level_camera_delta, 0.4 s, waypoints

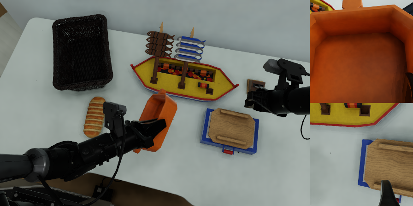R 270 602 231, -26 93 25, 95 29 -12, 41. L 10 569 169, 83 29 48, 51 -76 -40, 8. Camera 823, 0 93 37, 100 0 0

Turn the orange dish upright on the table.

R587574573501508464501 L523587501523513550492
